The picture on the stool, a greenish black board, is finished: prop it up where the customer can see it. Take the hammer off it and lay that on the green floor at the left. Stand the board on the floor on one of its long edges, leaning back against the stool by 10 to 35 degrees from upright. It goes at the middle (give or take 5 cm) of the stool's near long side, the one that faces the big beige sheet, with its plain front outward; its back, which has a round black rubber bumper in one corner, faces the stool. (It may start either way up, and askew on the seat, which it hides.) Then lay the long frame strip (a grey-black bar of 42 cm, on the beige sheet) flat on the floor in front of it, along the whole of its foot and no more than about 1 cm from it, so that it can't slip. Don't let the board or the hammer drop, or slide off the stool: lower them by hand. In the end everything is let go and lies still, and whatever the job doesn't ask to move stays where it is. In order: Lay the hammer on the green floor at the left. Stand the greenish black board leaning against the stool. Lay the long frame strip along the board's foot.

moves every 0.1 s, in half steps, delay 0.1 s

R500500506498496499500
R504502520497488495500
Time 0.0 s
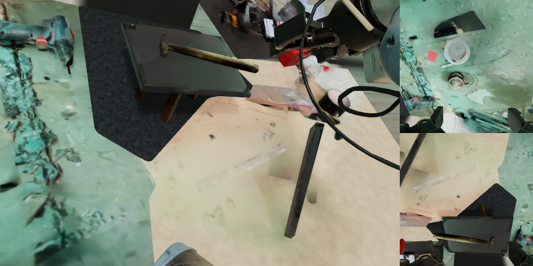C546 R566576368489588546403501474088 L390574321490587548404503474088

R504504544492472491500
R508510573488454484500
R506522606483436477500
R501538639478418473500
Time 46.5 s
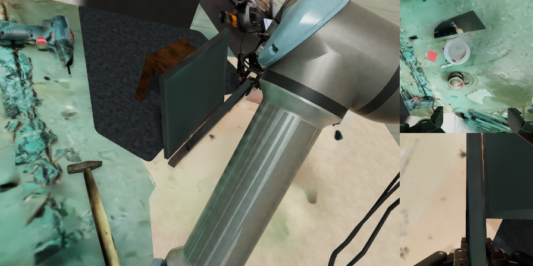C546 R591664443490598486417499555026 L390574321490587548404503474088

R497504497
R498504499
hold
hold
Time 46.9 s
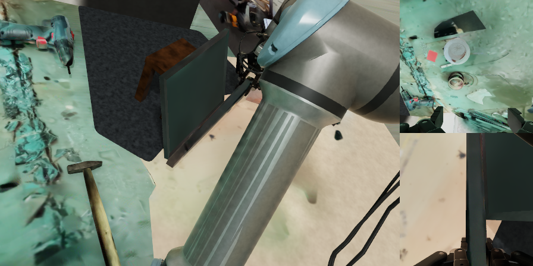C546 R590664443490598486417499555026 L390574321490587548404503474088

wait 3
R499518502
R496554505
R493572505
R493564505
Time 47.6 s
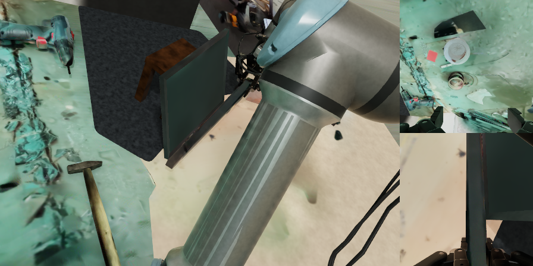C546 R590668443490598486417499555026 L390574321490587548404503474088

R493546502
R496526502
R497514500
R497506500
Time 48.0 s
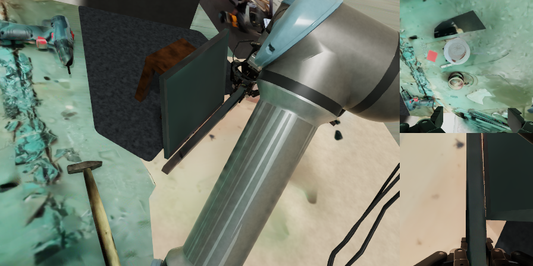C546 R590673443490598486417500555026 L390574321490587548404503474088

hold
hold
R500500500498500499525
R500498500498500499525
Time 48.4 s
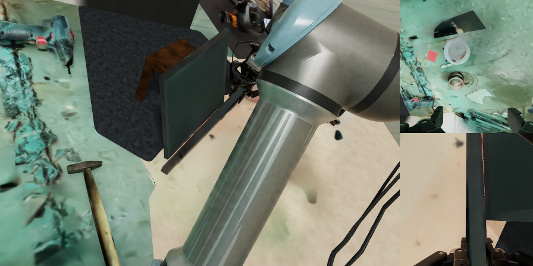C546 R590674443490598486417500555026 L390574321490587548404503474088

R500498500498500499525
R500496500500500500525
R509450505500500500516
R519404509
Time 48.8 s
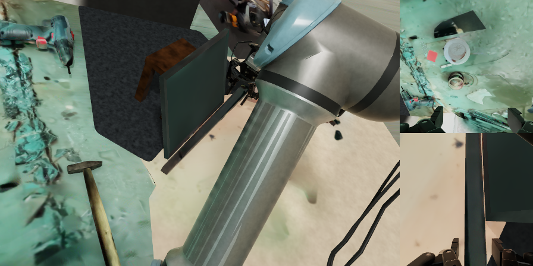C546 R589674443490598485417500555051 L390574321490587548404503474088

R543366503
R566342494
R559372490
R571370482
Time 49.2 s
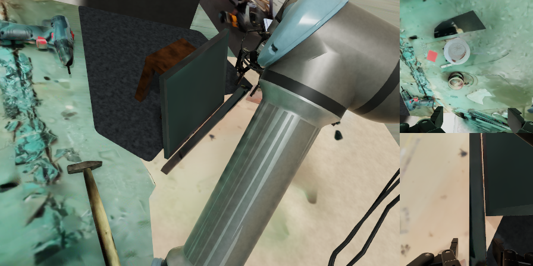C546 R594659443490598485417500555050 L390574321490587548404503474088

R579368476
R565394480
R550422485
R530450489
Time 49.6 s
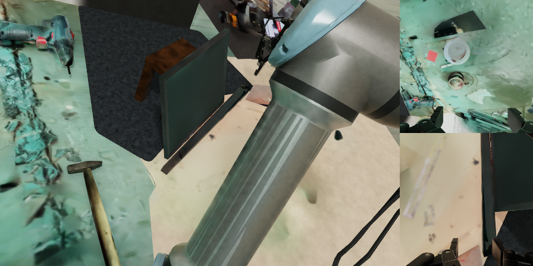C546 R601647441490598485417500555050 L390574321490587548404503474088

R518472494
R510482498
R507488498
R506492500
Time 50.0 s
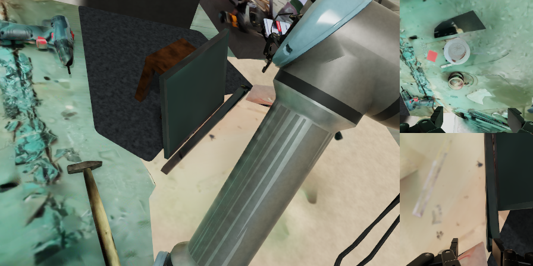C546 R604643441490598485417500555050 L390574321490587548404503474088

R503496500
hold
hold
hold
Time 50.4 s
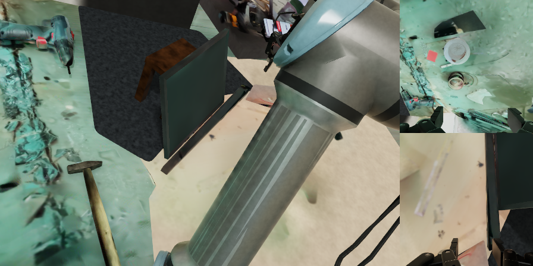C546 R604642440490598485417500555050 L390574321490587548404503474088

hold
hold
hold
hold
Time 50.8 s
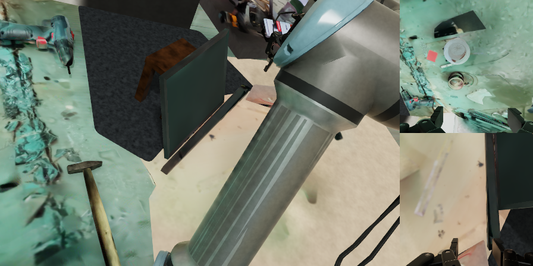C546 R604642441490598485417500555050 L390574321490587548404503474088

hold
hold
hold
hold
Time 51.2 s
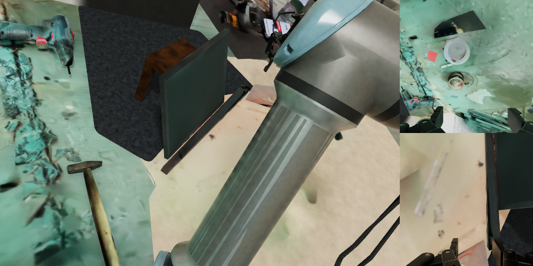C546 R604642441490598485417500555050 L390574321490587548404503474088

hold
hold
hold
hold
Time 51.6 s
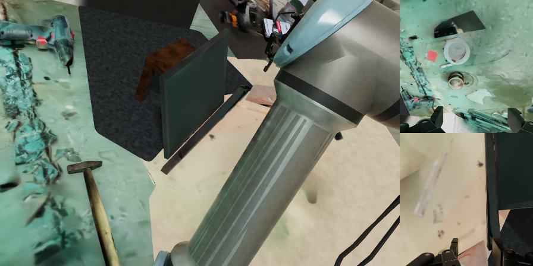C546 R604642441490598485417500555050 L390574321490587548404503474088

done
